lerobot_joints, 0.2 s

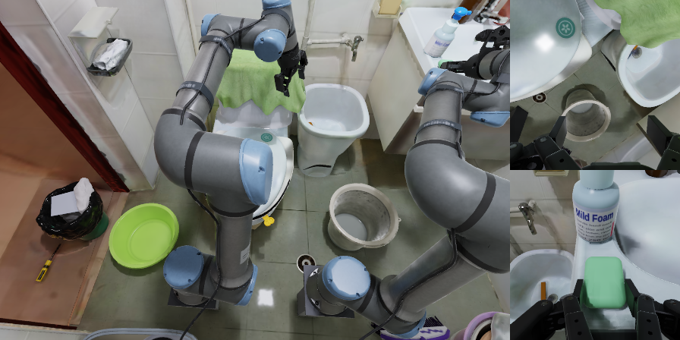R joints -117 -103 -84 -33 111 -17, 641 -596 850, 80 0 -59, 0 -100 0, 48. L joints -99 -107 -67 -89 74 296, 602 -79 769, 7 -30 -95, 79 -57 24, 87. Camera -179 28 1376, 56 2 -83, 6 -100 2
{"right_j1.pos": -116.9, "right_j2.pos": -102.5, "right_j3.pos": -84.0, "right_j4.pos": -33.0, "right_j5.pos": 111.4, "right_j6.pos": -17.5, "right_grip.pos": 55, "left_j1.pos": -98.9, "left_j2.pos": -106.9, "left_j3.pos": -67.2, "left_j4.pos": -89.1, "left_j5.pos": 73.9, "left_j6.pos": 296.4, "left_grip.pos": 100}

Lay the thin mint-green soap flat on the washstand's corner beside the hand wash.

{"right_j1.pos": -116.9, "right_j2.pos": -102.5, "right_j3.pos": -83.9, "right_j4.pos": -33.9, "right_j5.pos": 111.6, "right_j6.pos": -18.2, "right_grip.pos": 9, "left_j1.pos": -98.9, "left_j2.pos": -106.9, "left_j3.pos": -67.2, "left_j4.pos": -89.1, "left_j5.pos": 73.9, "left_j6.pos": 296.4, "left_grip.pos": 100}
